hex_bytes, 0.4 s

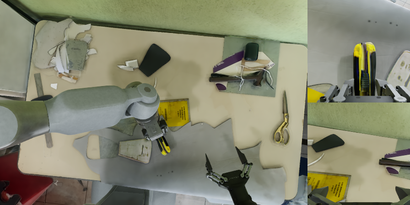R 223 717 -124, -19 57 80, 98 2 22, 102. L 23 852 -101, 22 87 -45, -90 0 -43, 34. Camera 914, 0 100 5, 100 0 0

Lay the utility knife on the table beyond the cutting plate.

8008008008008008000007A27BB79D8B17FB6D8C95
